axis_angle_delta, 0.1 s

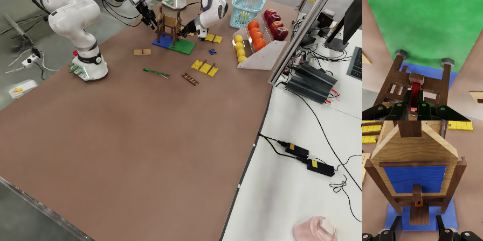R 94 -12 100, 64 8 -77, 12 -99 0, 48. L 291 4 102, -75 6 -66, 11 -97 -21, 13. Camera 861 -1141 862, -23 53 -82, 88 47 6

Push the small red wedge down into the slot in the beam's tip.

right position: 0.0 0.0 0.0; rotation: -0.60 0.24 -0.77 0.1; gripper: 4.8
left position: 0.0 0.2 -0.1; rotation: -1.00 -0.05 0.04 2.7; gripper: 0.2
